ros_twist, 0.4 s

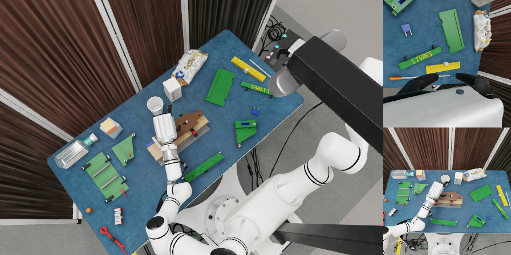R 377 -464 278, 44 28 -86, 86 16 49, 28, tips -10 75 129, -8 126 135, -15 88 81, -33 87 76, -52 92 73. L 504 -1 169, 37 -65 -66, 76 -20 62, 90, tips -8 46 138, -8 151 147, 6 89 89, 23 90 84, 42 97 82. Camera 139 207 1201, 26 -21 -94, -64 -77 0

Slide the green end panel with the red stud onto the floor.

right_twist: {linear: {x: 0.000, y: 0.000, z: 0.000}, angular: {x: 0.00, y: 0.00, z: 0.00}}
right_gripper: {position: 0.032}
right_thumb: {thumb_x: 0.000, thumb_y: 0.000, thumb_z: 0.000}
right_index: {index_x: 0.000, index_y: 0.000, index_z: 0.000}
right_middle: {middle_x: 0.000, middle_y: 0.000, middle_z: 0.000}
right_ring: {ring_x: 0.000, ring_y: 0.000, ring_z: 0.000}
right_little: {little_x: 0.000, little_y: 0.000, little_z: 0.000}
left_twist: {linear: {x: 0.030, y: 0.034, z: 0.002}, angular: {x: 0.21, y: 0.00, z: -0.61}}
left_gripper: {position: 0.101}
left_thumb: {thumb_x: 0.000, thumb_y: -0.005, thumb_z: -0.001}
left_index: {index_x: -0.001, index_y: 0.005, index_z: -0.001}
left_middle: {middle_x: 0.000, middle_y: 0.000, middle_z: 0.000}
left_ring: {ring_x: 0.000, ring_y: 0.000, ring_z: 0.000}
left_little: {little_x: 0.000, little_y: 0.000, little_z: 0.000}
